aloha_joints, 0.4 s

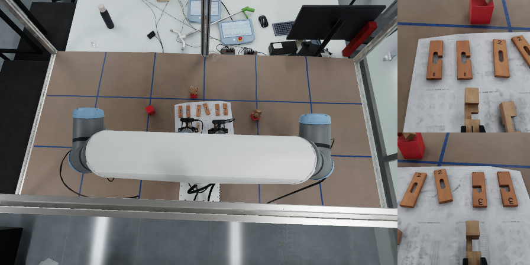R joints 9 -65 105 -80 62 79, 356 -107 59, 55 4 -83, 7 -100 0, 17. L joints -10 -120 -102 -97 -65 -84, 355 90 57, 51 -1 -86, 1 -100 2, 18. Camera -181 -4 1635, 30 1 -95, 3 -100 -1
[-0.174, -2.102, -1.783, -1.692, -1.141, -1.469, 0.21, 0.149, -1.140, 1.829, -1.388, 1.076, 1.374, 0.20]

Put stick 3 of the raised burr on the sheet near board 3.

[-0.124, -2.140, -1.760, -1.642, -1.044, -1.524, 0.00, 0.149, -1.140, 1.829, -1.389, 1.076, 1.374, 0.00]
